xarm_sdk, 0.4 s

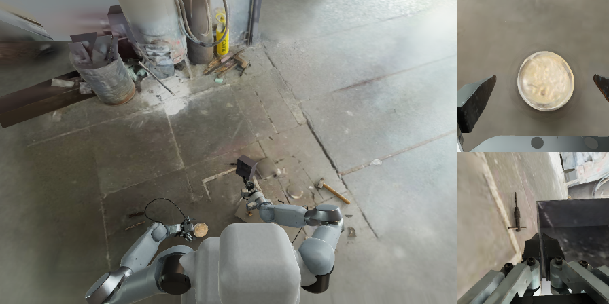R 485 -52 133, 84 40 -38, 44 -9 89, 4. L 172 244 82, 13 -61 -78, -98 -21 0, 101. Camera 60 58 1499, 41 -1 -91, -1 -100 0
right.set_servo_cartesian([484.8, -51.6, 133.2, 112.8, -14.5, 109.4])
right.set_gripper_position(34)
left.set_servo_cartesian([171.6, 244.4, 82.2, -180.0, -38.6, -77.6])
left.set_gripper_position(850)

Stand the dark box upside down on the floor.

right.set_servo_cartesian([482.8, -21.2, 136.5, 112.1, -0.7, 120.4])
right.set_gripper_position(0)
left.set_servo_cartesian([165.1, 246.8, 77.5, -180.4, -38.0, -79.3])
